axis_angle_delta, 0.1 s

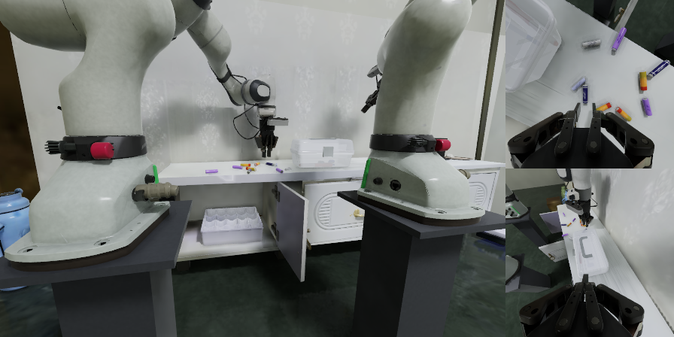R 427 -551 588, 19 59 -78, 95 -31 0, 0. L 542 -129 380, -1 1 -100, -50 86 1, 29. Camera -405 121 498, 96 -19 -19, -19 -98 0

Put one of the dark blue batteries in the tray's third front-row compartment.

right rotation: -0.87 0.49 -0.05 0.1; gripper: 0.0
left position: 0.4 -0.2 -3.1; rotation: -0.28 -0.22 -0.93 1.1; gripper: 2.9
